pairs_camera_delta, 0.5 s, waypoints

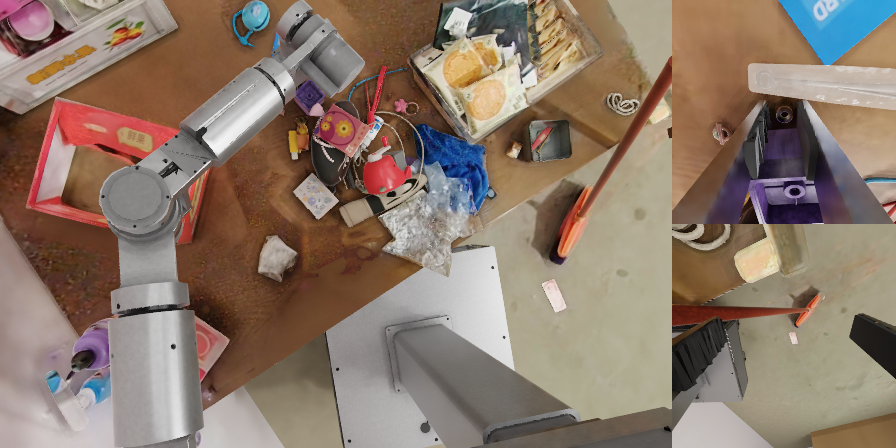R 722 -192 942, -8 4 100, 98 -18 9, 96. L -81 -274 943, -8 1 100, 79 -60 7, 20. Camera 960, 8 -1 -100

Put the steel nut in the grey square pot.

L: position x=+0 y=+0 z=+2 grip=-20
